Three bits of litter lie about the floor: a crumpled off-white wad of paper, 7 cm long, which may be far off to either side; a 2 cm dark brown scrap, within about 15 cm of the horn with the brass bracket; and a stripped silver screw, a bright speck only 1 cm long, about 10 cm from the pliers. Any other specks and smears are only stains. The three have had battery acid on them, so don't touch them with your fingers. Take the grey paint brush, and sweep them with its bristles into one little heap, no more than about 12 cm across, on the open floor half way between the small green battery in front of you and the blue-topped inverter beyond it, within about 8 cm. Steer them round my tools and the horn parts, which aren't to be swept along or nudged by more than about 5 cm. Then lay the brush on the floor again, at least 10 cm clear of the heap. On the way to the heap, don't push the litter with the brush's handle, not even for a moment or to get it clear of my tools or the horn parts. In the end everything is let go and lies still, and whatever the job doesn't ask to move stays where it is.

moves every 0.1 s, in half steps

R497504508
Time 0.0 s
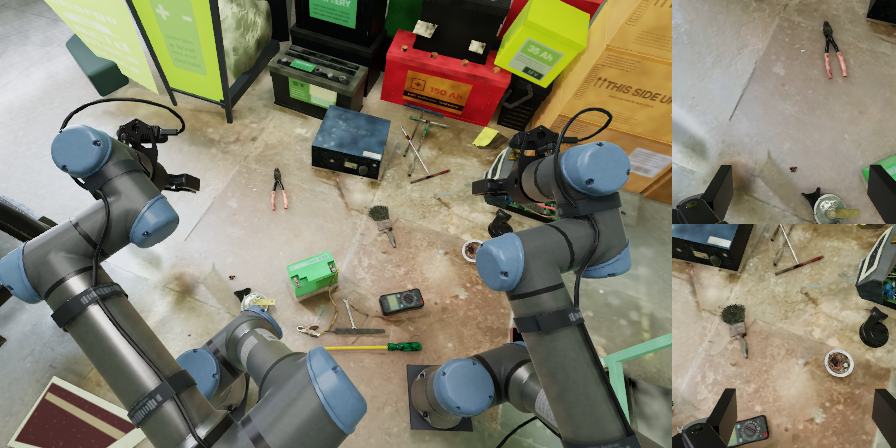C558 R592662371501586551600500499087 L411668373501589545600499501088

R488516527
R475534556498498500500
R463556583
R451576604496496500500
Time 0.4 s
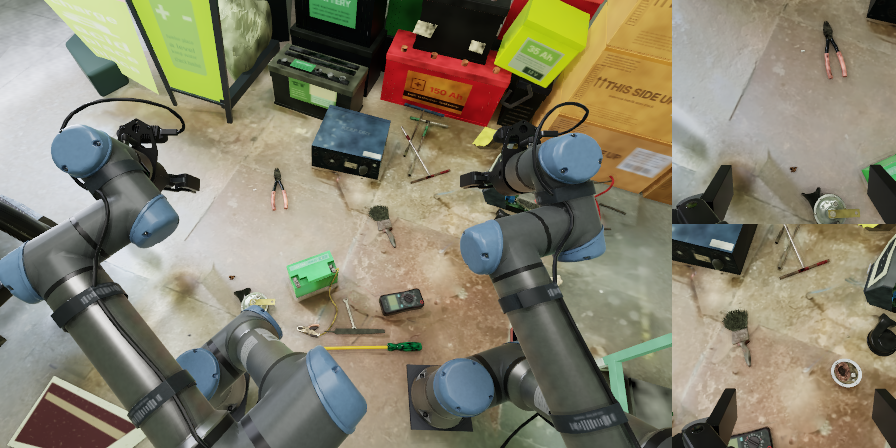C558 R588668382500586550600500500087 L411668373501589545600499501088

R440600619
R433624627496496500500
R427648626496494500500
R426666620496494500500
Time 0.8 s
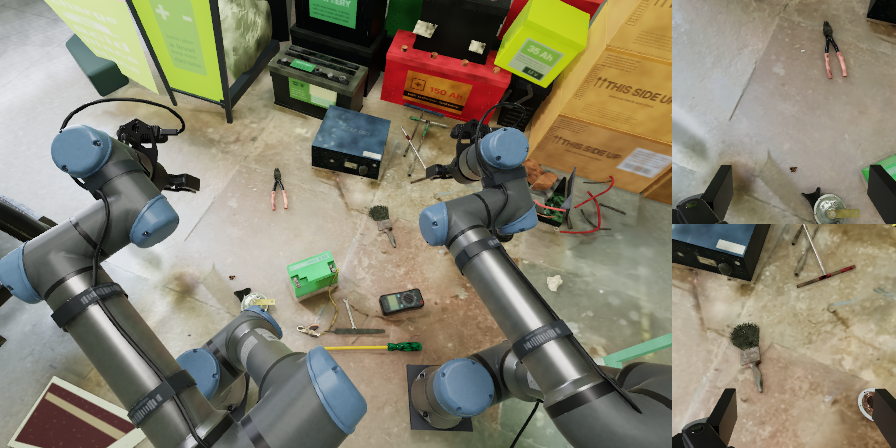C558 R576691404499587549600500503087 L411668373501589545600499501088

R425682608496494502500
R428694590494494501500
R432702571494494500500
R438704551494494500500
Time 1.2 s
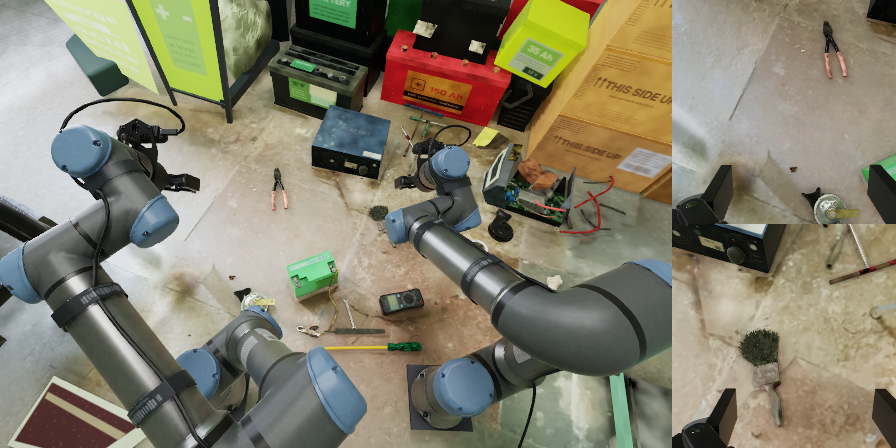C558 R564721419497589546600500506087 L411668373501589545600499501088

R447702532496496500500
R457690514496496500500
R464676497496496500500
R473656488496494500500
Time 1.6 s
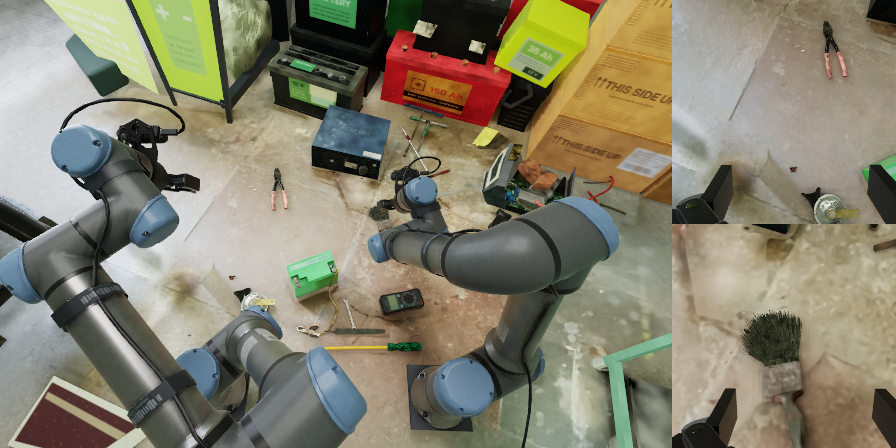C558 R555759423496590544600500509087 L411668373501589545600499501088

R482634480
R486608479496496500500
R492580479
R495548488
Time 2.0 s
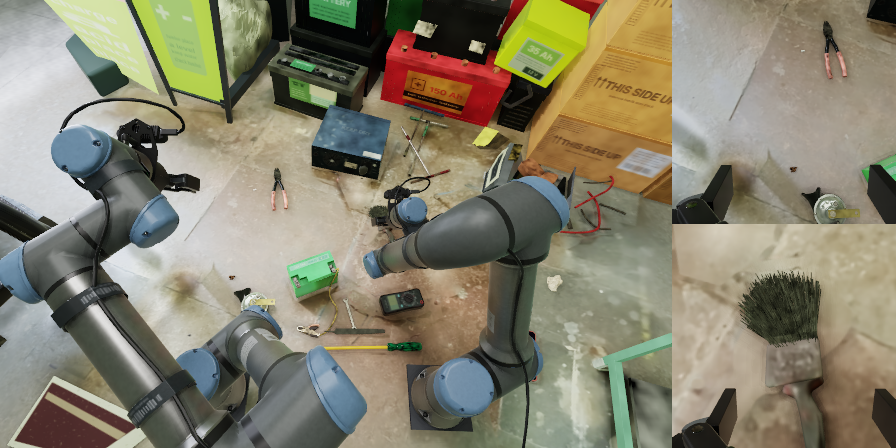C558 R553777420495591542599500511087 L411668373501589545600499501088

R497522494
R498506498
hold
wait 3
R497510508
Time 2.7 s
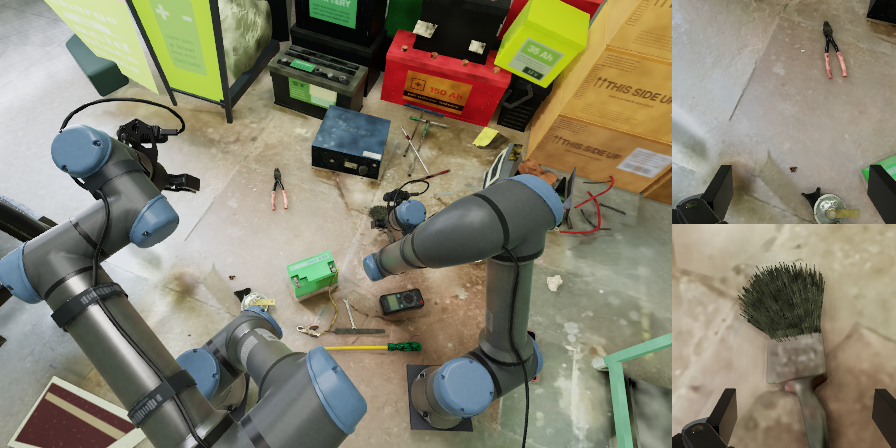C558 R553779419495591542599500511087 L411668373501589545600499501088

R497520514500498500500
R496524520
R496522520500496500492
R496522522502496500492
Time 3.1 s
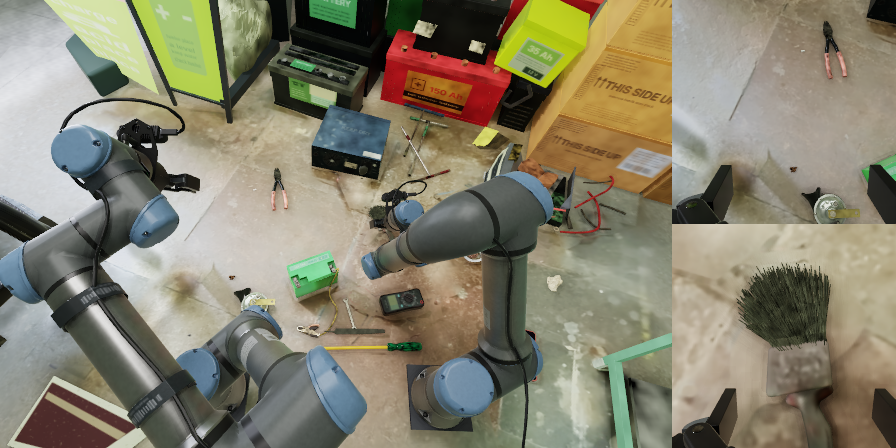C558 R552783422495591542599500513083 L411668373501589545600499501088

R496522520502496500493
R497524518
R497522518
R496522520500498502500
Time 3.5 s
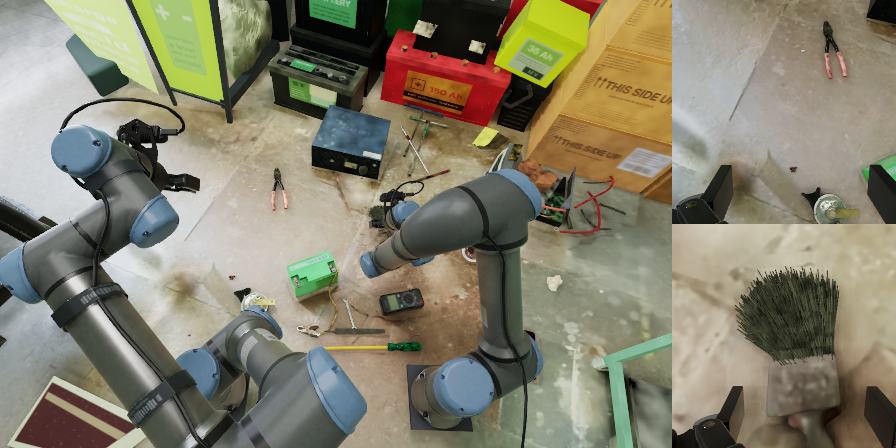C558 R552787425494590542599500514079 L411668373501589545600499501088

R497518516
R497518512
R500512506
R500506506
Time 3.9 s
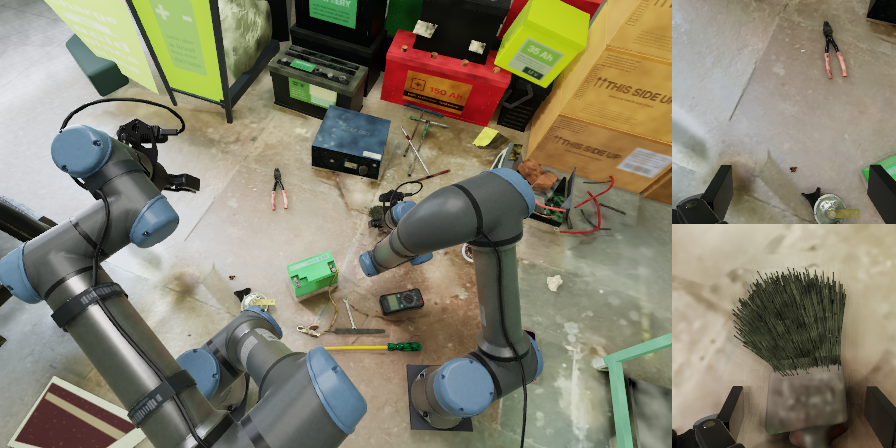C558 R551791427493590542599501515079 L411668373501589545600499501088

R500502502500500500460
R500500502500500500460
R500500500500500500460
R500500502500500500460
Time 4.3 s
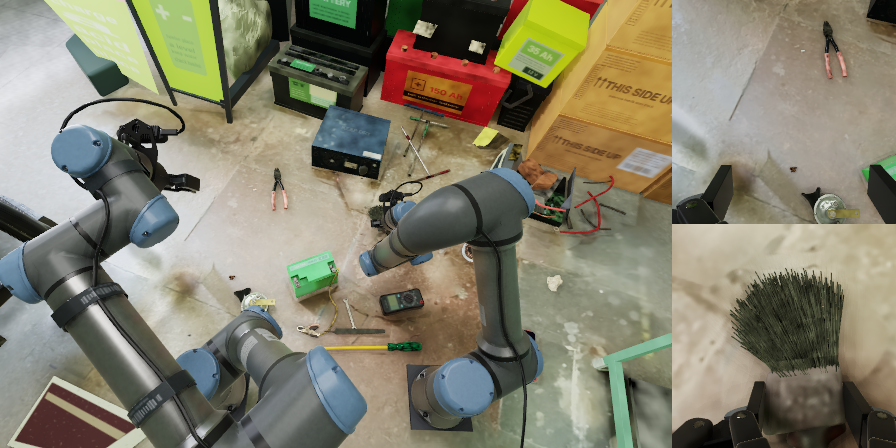C558 R551791427493590542599501515053 L411668373501589545600499501088

R500500502500500500460
R500500502500500500460
R502500500500500500460
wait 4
R500488500
R500476500
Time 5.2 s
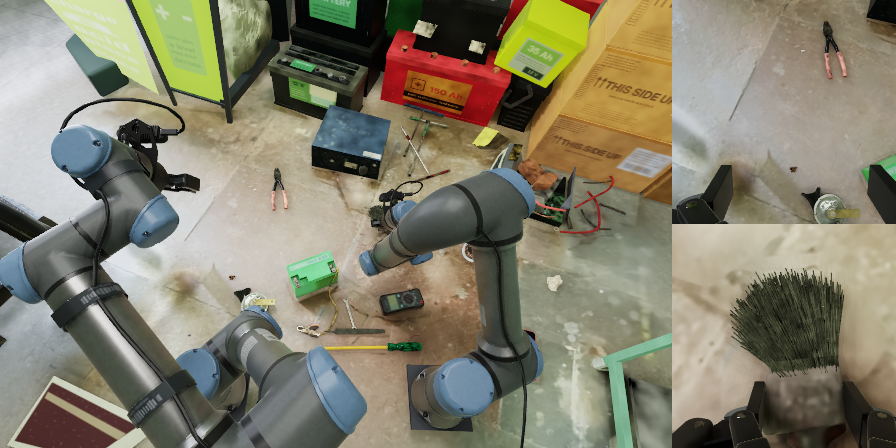C558 R551791427493590542599501515053 L411668373501589545600499501088

R500466500
R500464500
R500464500
R500464498
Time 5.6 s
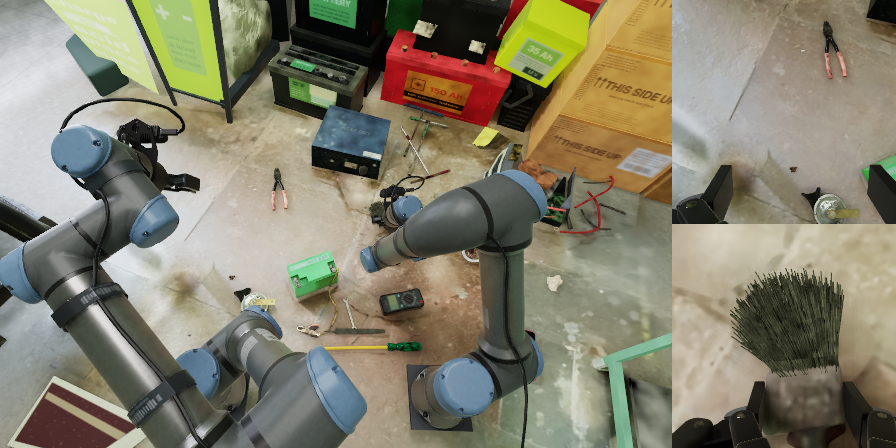C558 R551784427493590542599501515053 L411668373501589545600499501088

R500478498
R500488498
hold
hold
R506496502498502500490
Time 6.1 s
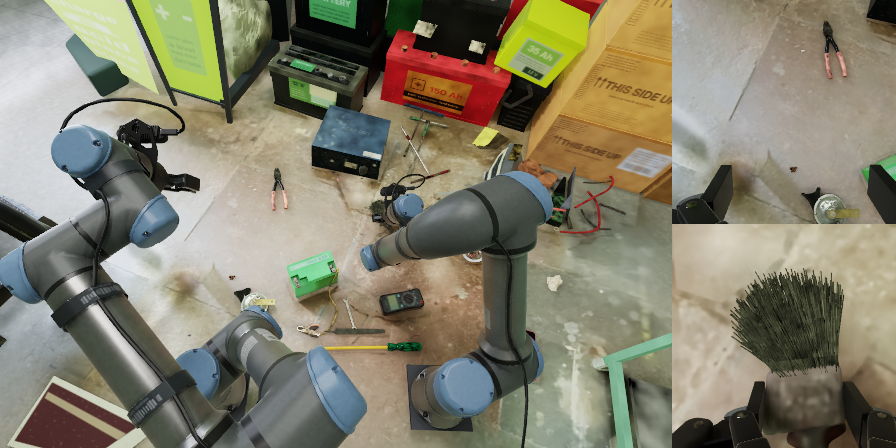C558 R551782427493591542599501515053 L411668373501589545600499501088

R521492512496506500490
R544484524492514501490
R569472534488520503490
R593462538484528505490
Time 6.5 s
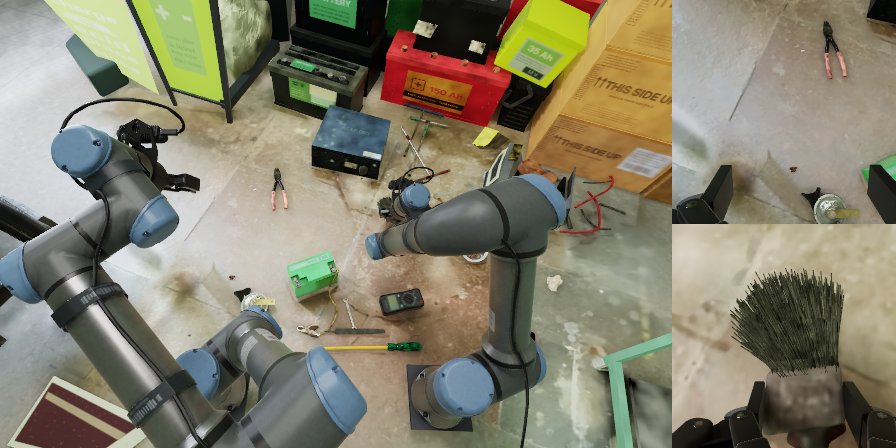C558 R560779431496593537600502506053 L411668373501589545600499501088

R613450538482532504490
R628440531481536506490
R639428522479536508490
R642422512479538508490
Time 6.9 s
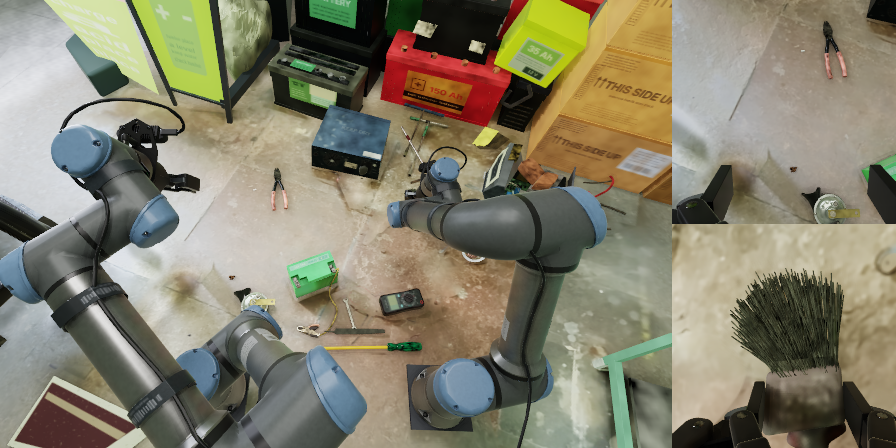C558 R580771435499596526599505486053 L411668373501589545600499501088

R641416500479538508490
R633416489481536508490
R622418480483532509490
R602428478487526507490
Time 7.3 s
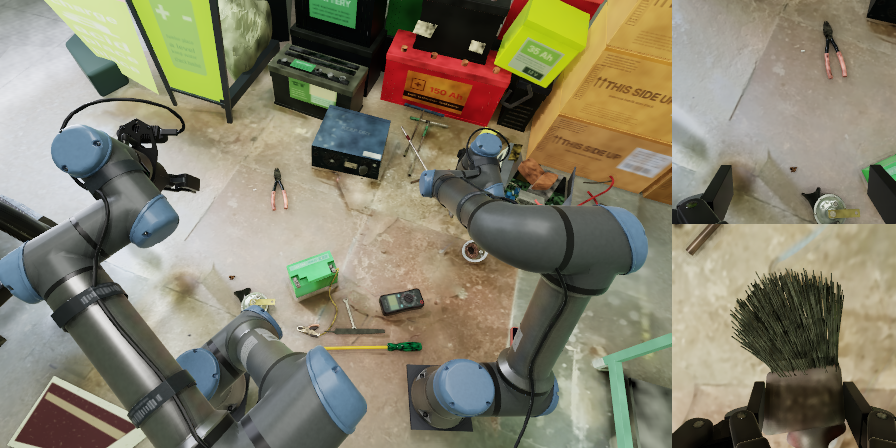C558 R607755433498599513592507462053 L411668373501589545600499501088

R576442478492520505490
R547462486496514504490
R521480494498506502490
R506492500
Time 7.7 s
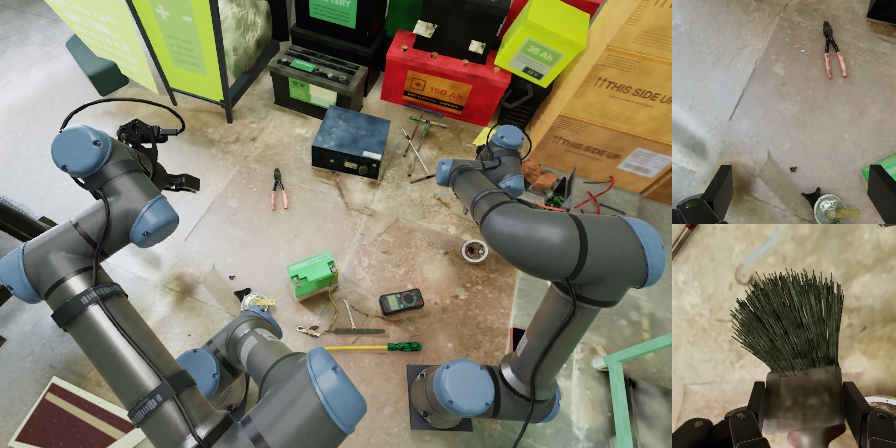C558 R615749431497599510589507455053 L411668373501589545600499501088

R500496502
hold
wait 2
R516500497498506502490
R562510483492518505490
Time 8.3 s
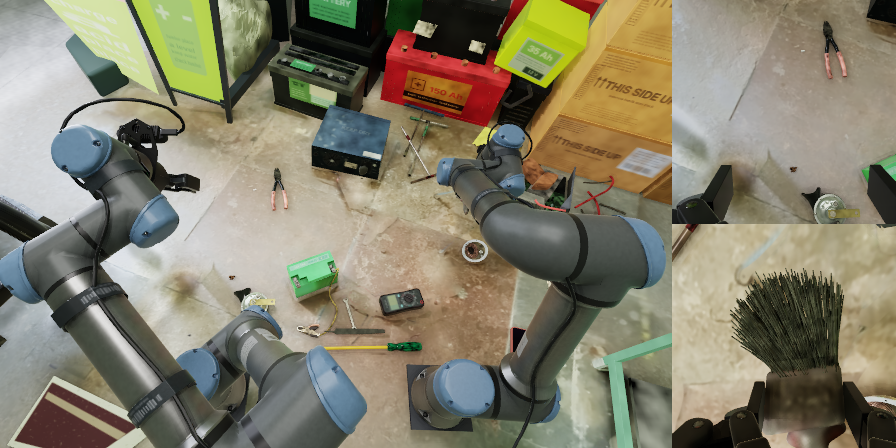C558 R617749431496600509588508453053 L411668373501589545600499501088

R628524458481538512490
R687538427472556518490
R726542394466572523490
R742544362465580529490
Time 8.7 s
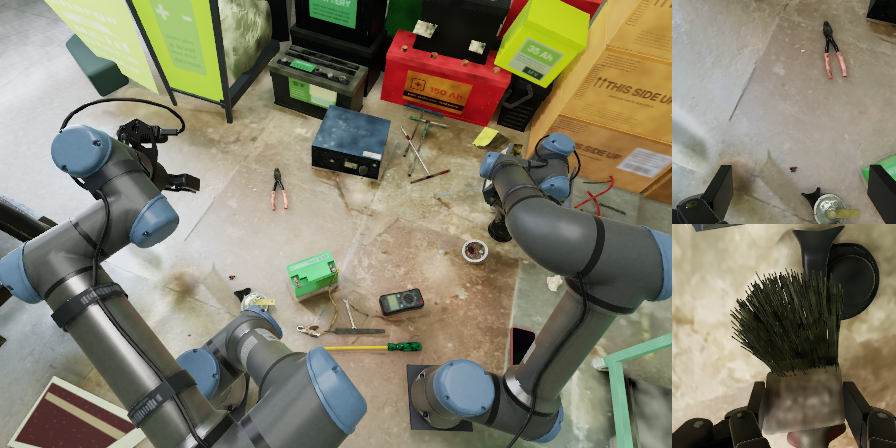C558 R645753420488599497570507429053 L411668373501589545600499501088

R743542334465586533490
R726538314467586535490
R695530310469580534490
R655524320475570532490
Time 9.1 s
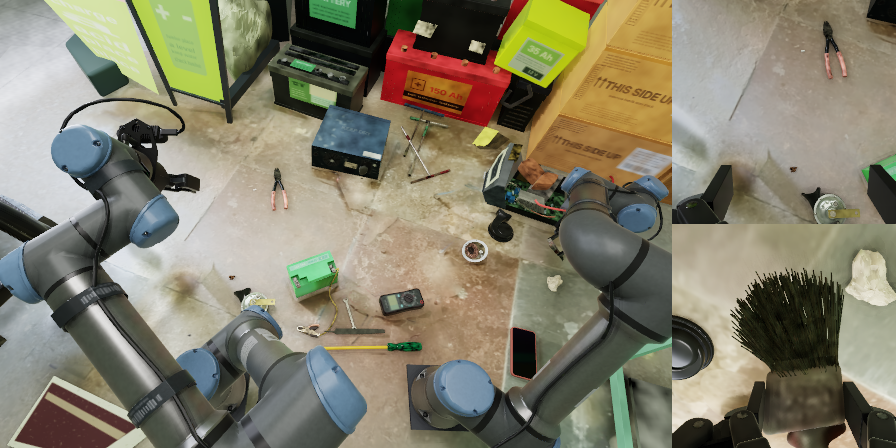C558 R690760384461591490517497402053 L411668373501589545600499501088

R613518351482556525490
R568512403489536517490
R528508456493516507490
R507506491
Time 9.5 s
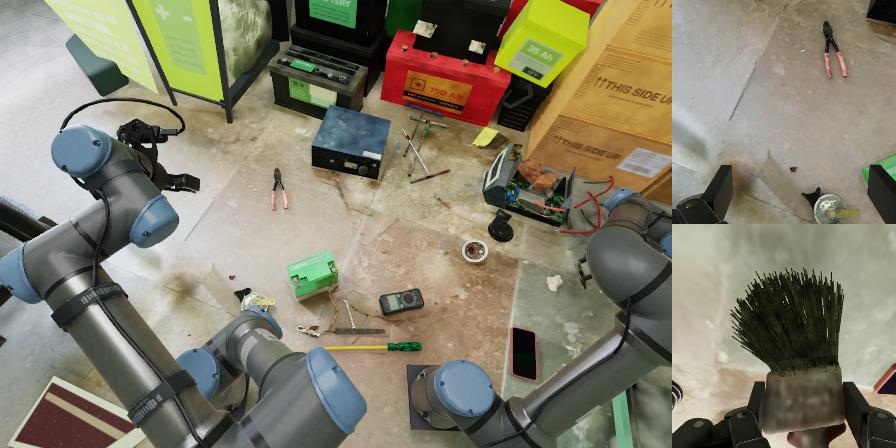C558 R702761368450587494497491400053 L411668373501589545600499501088

R498506500
R498504500
R498504500
R498504500
R498504500
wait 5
R500512500
R498524502500500504490
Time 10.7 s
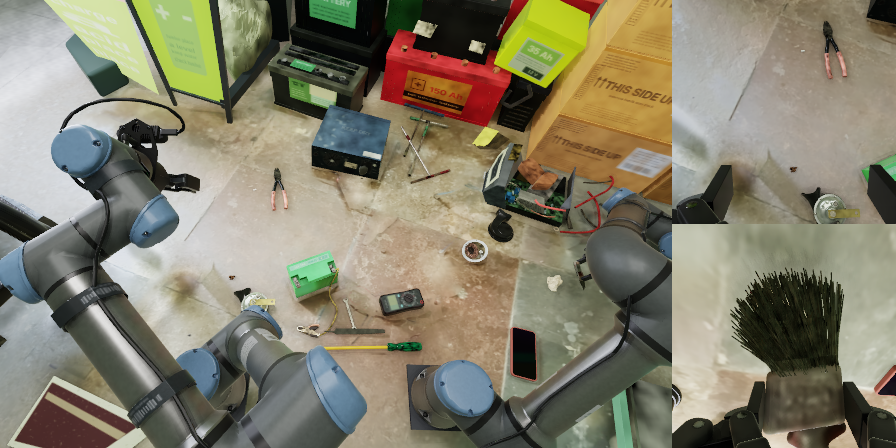C558 R701763368450586493497490401053 L411668373501589545600499501088

R496532502
R496532504500502506490
R498528504
R498532504498502506490
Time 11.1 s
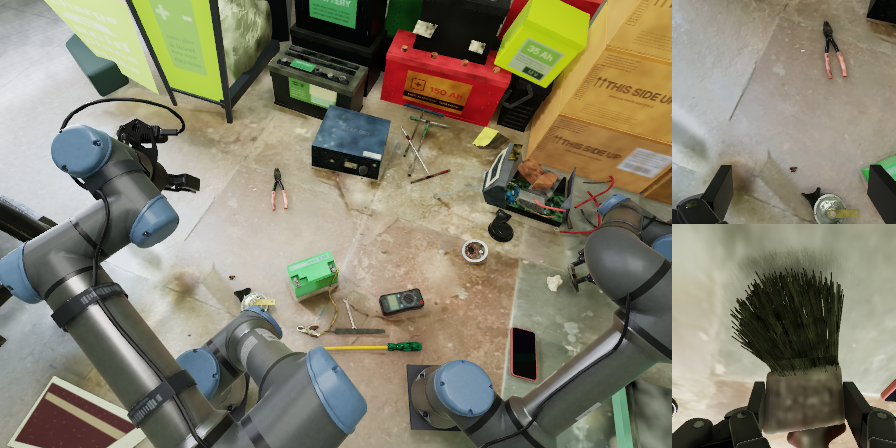C558 R700769368448585493497490401053 L411668373501589545600499501088

R500528504
R498532504498500506490
R498530504
R496530504500502506490
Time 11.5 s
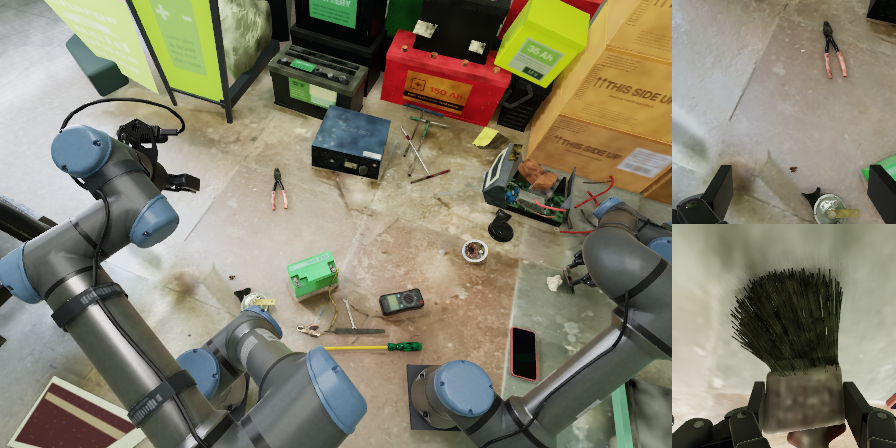C558 R700775369445583492497488401053 L411668373501589545600499501088

R486516503
R476506502
R468498499
R468494503
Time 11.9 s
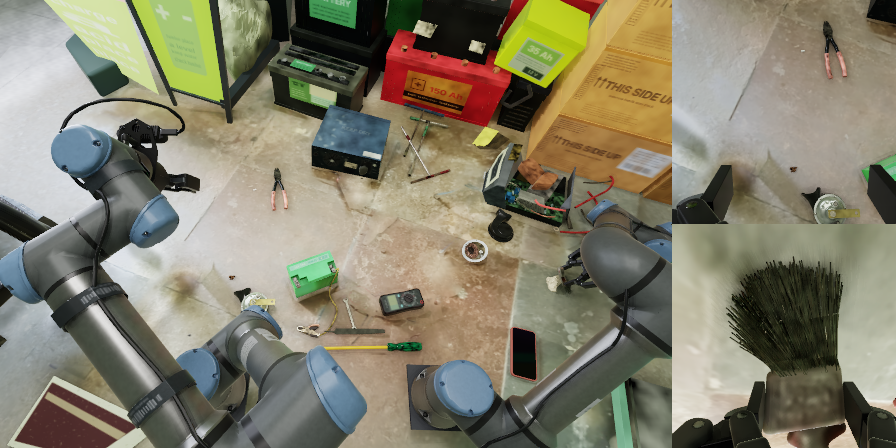C558 R696777369444582492496488401053 L411668373501589545600499501088

R468496501
R470494501
R470494501
R470494501
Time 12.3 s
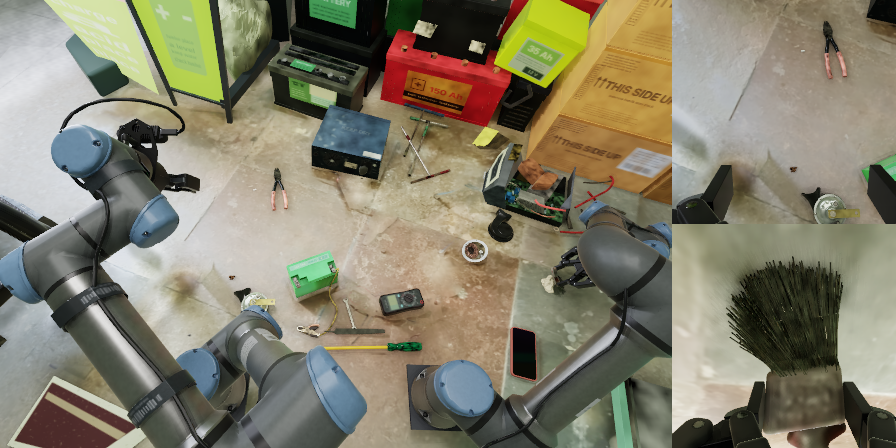C558 R690777369444582492496488401053 L411668373501589545600499501088

R468496501
R468494501
R468494501
R470494501
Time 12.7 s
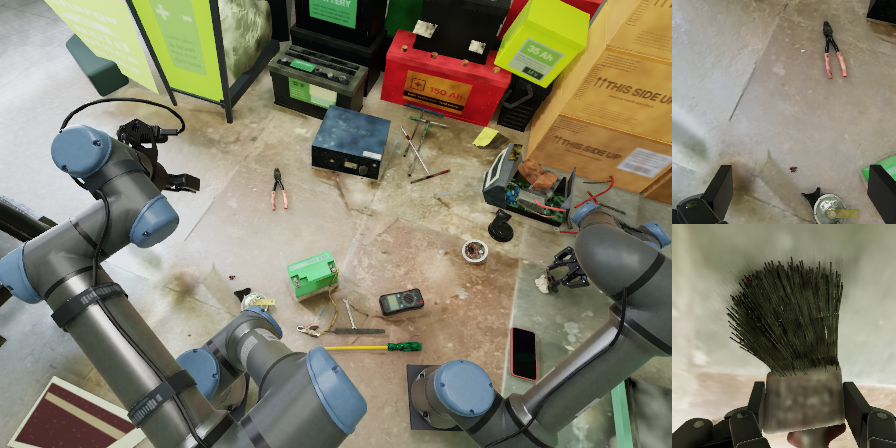C558 R684777369444582492496488401053 L411668373501589545600499501088

R470496501
R468494501
R468494501
R468494501
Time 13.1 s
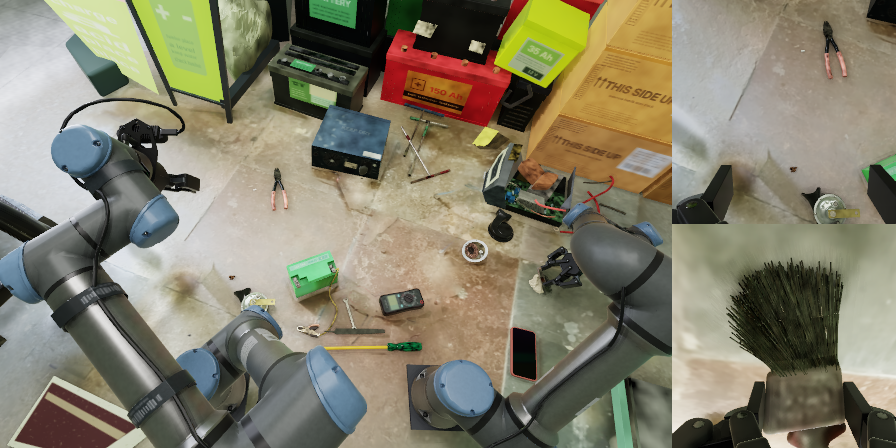C558 R678777368444582492496488401053 L411668373501589545600499501088

R468496501
R470496501
R470496501
R470494501
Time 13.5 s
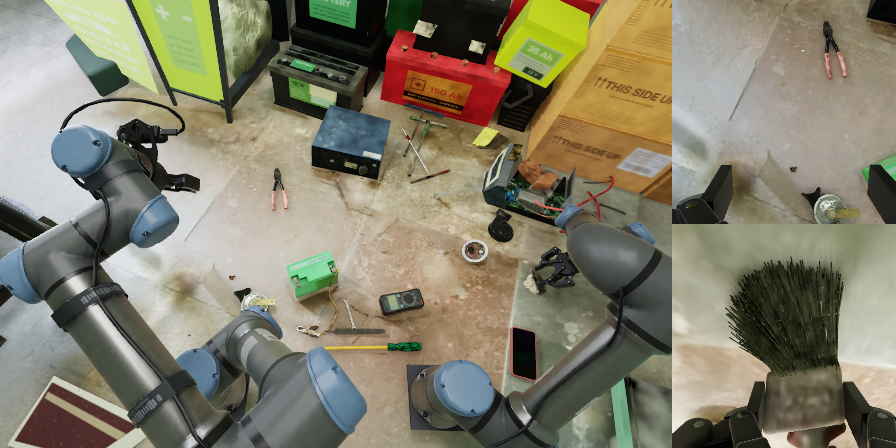C558 R673777368444582492496488401053 L411668373501589545600499501088

R468494501
R468494501
R468496503
R468496501
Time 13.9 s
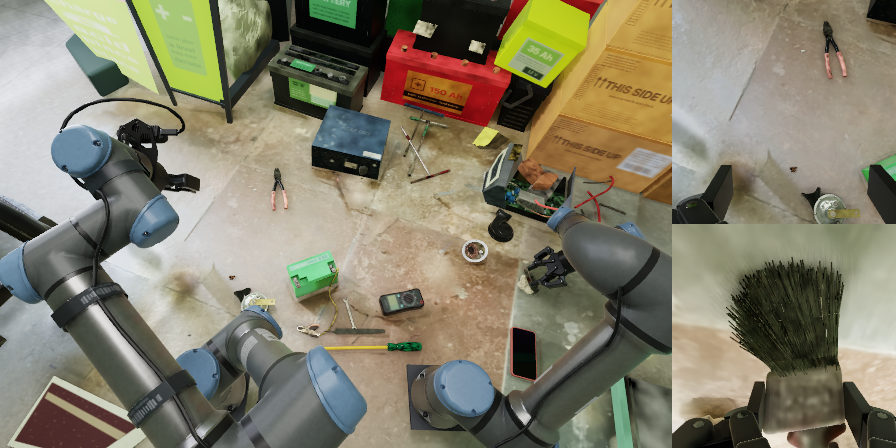C558 R666777368444582492496488401053 L411668373501589545600499501088

R470496501
R468496501
R468496503
R468494501
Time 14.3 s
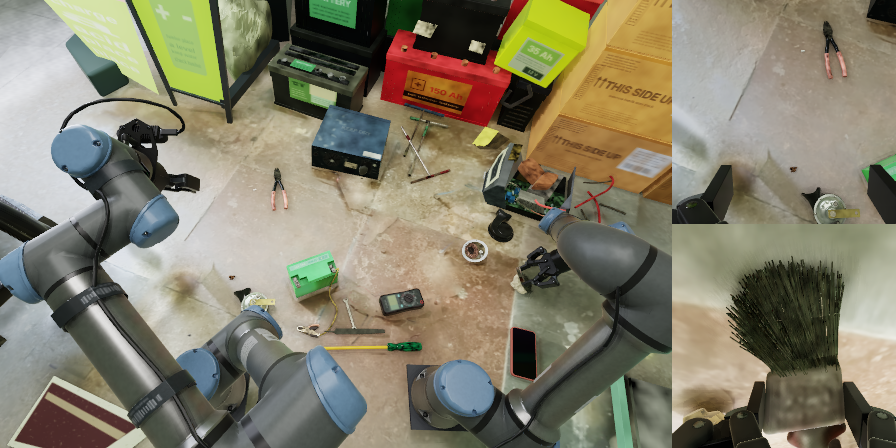C558 R660777368444582492496488401053 L411668373501589545600499501088

R468494501
R470496501
R470496501
R470496501
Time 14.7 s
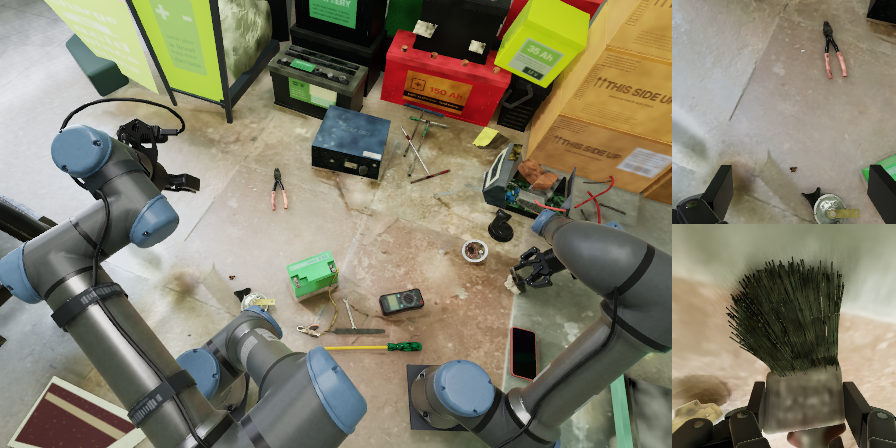C558 R656777368444582492496488401053 L411668373501589545600499501088

R466494501
R466496503
R468496501
R470496501
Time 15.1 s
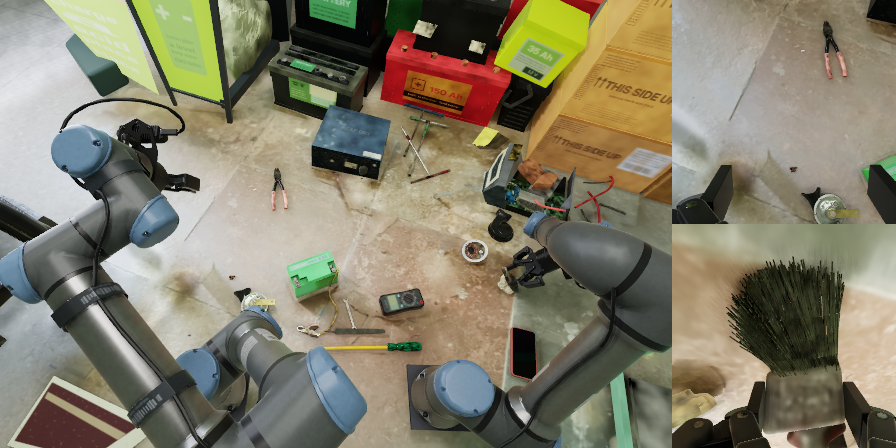C558 R649777368444582492496488401053 L411668373501589545600499501088

R470496501
R468496503
R468496503
R468494501502502498490
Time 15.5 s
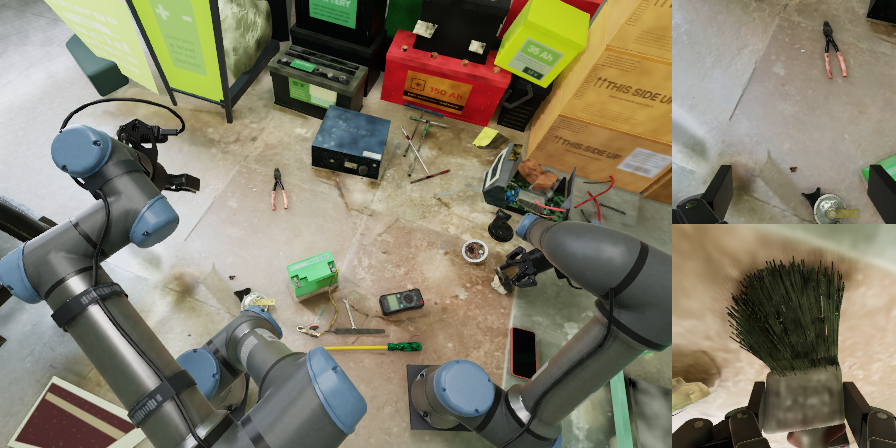C558 R643777368444583492496488401053 L411668373501589545600499501088

R468496501
R468496501
R470496503500504500490
R470496503500506500490
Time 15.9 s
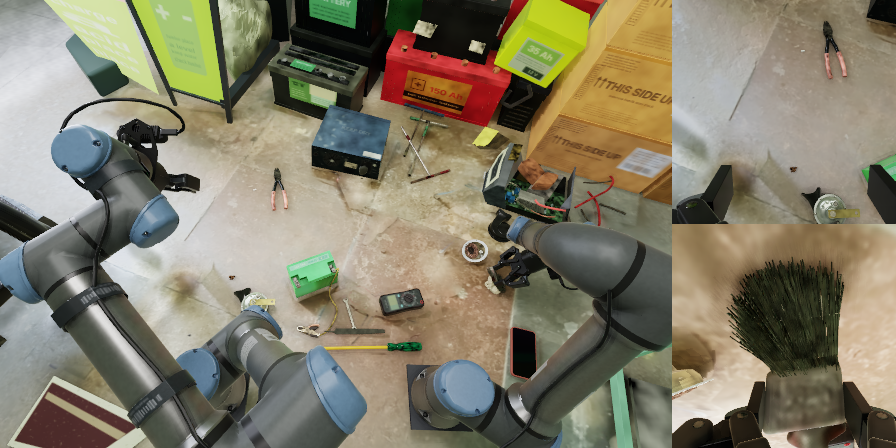C558 R637777368444583494494488401053 L411668373501589545600499501088

R468496503500508500490
R465496505500506500490
R467496505500508500490
R469496505502506500490
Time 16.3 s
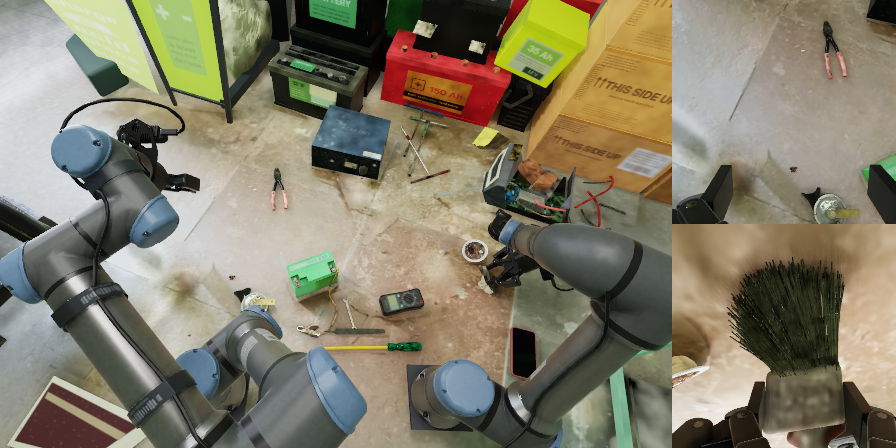C558 R631777369444583496490488401053 L411668373501589545600499501088

R469496505502510500490
R469496507502512500490
R467496507500516500490
R467496507500516500490
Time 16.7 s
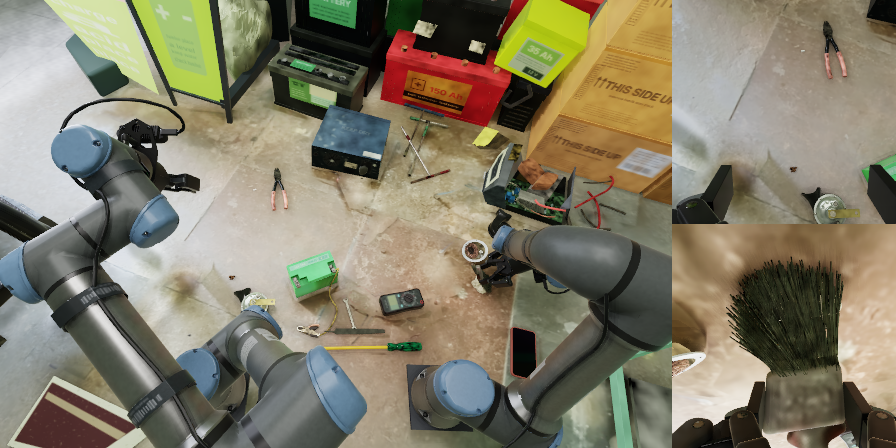C558 R625777370444583500482488402053 L411668373501589545600499501088

R467496507500516500490
R475496508502512500490
R475496510502514500490
R475496512502516500490
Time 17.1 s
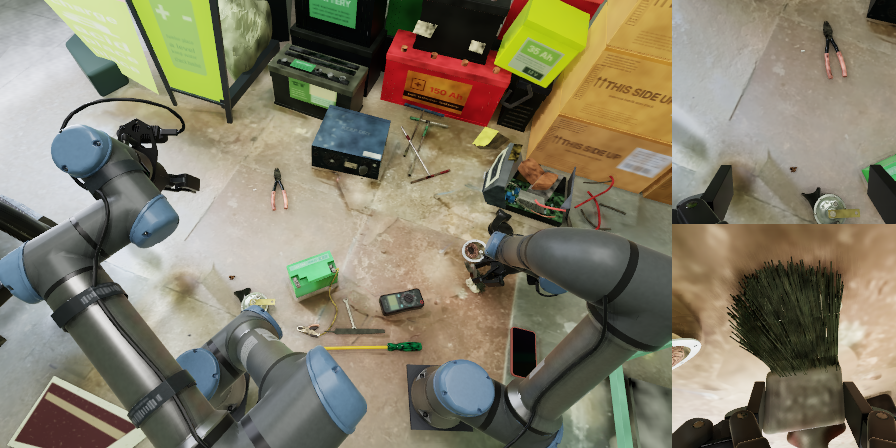C558 R620777371444583506473488404053 L411668373501589545600499501088

R469496513500520500490
R469496513500520500490
R475496512500518500490
R477496512502514500490
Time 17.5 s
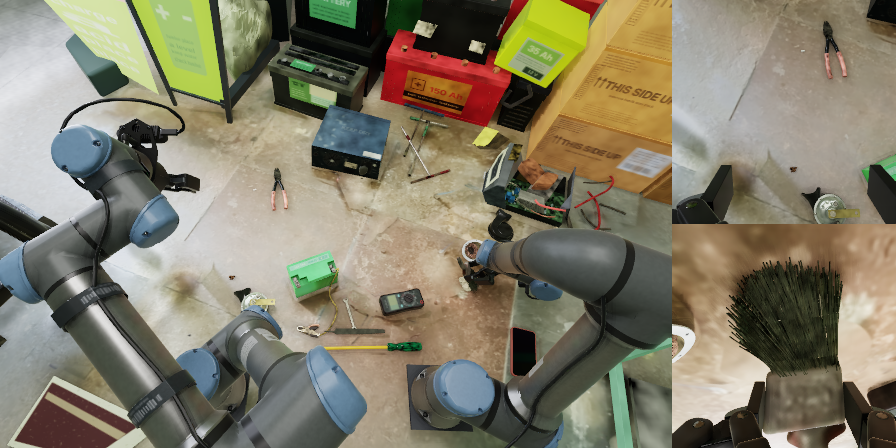C558 R615777373445583512462488408053 L411668373501589545600499501088

R477496516502514500490
R470496518500514500490
R470496518500516500490
R470496518500514500490
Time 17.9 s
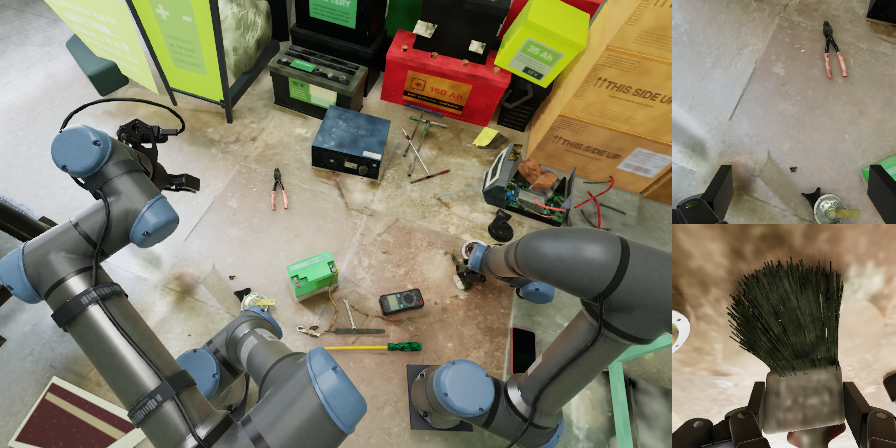C558 R610777376447583517454488412053 L411668373501589545600499501088

R475496514502512500490
R477496516502508500490
R475498514500506500490
R470498518500506500490
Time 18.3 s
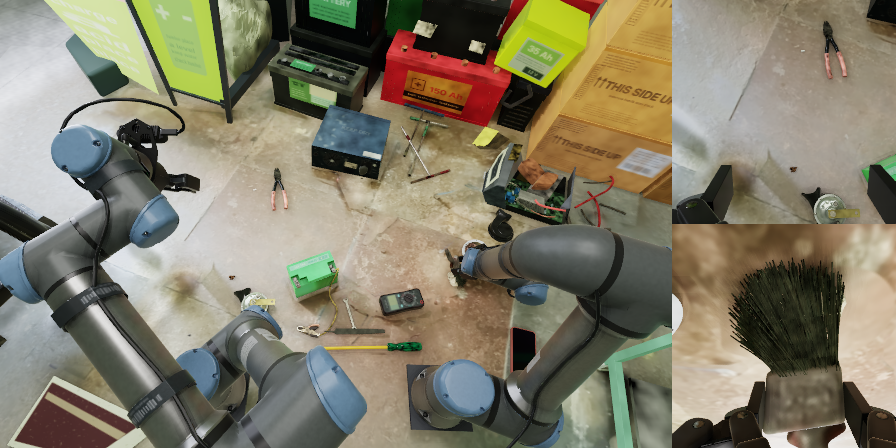C558 R606776378448583520449489414053 L411668373501589545600499501088

R470500518500506500490
R472500518500506500490
R475500516500506500490
R473500516
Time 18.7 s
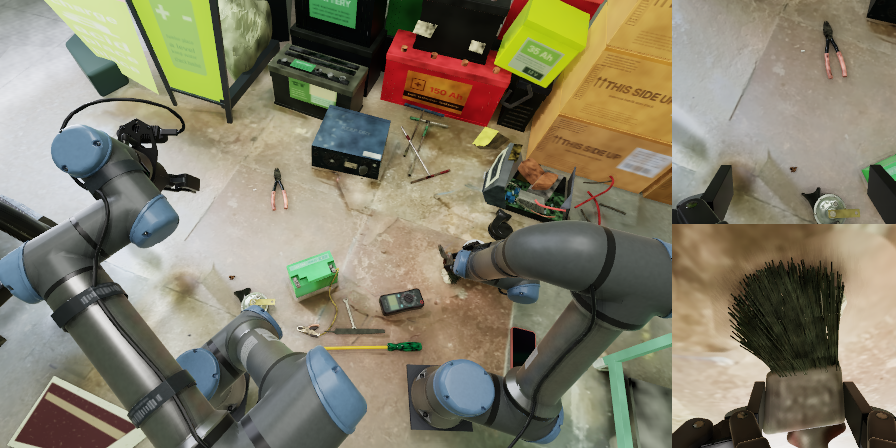C558 R601776381449583522446488417053 L411668373501589545600499501088

R472500518
R470500518
R472498518500502500490
R472498518
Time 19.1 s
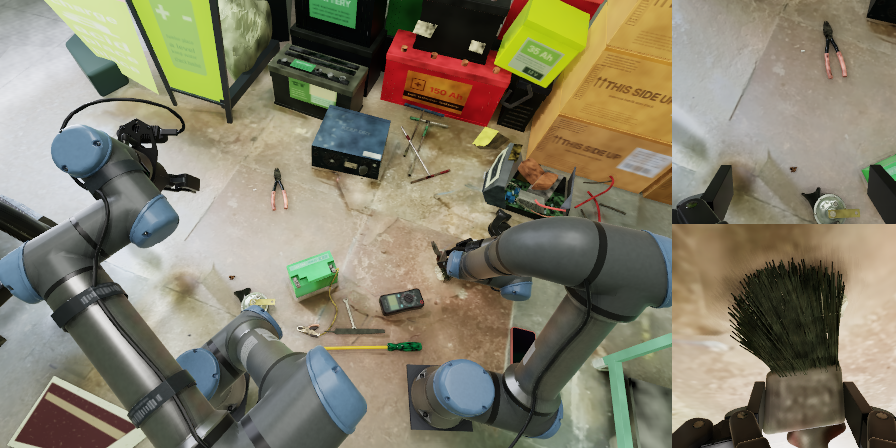C558 R596776384449583522445488417053 L411668373501589545600499501088

R474500518
R473500516
R472500518
R472498518
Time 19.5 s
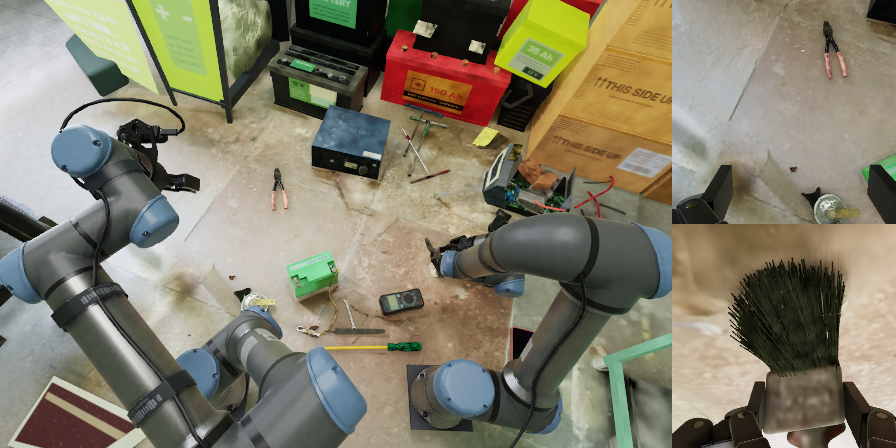C558 R590776387449583522445488417053 L411668373501589545600499501088

R472500518
R472498520
R474498520
R474498520
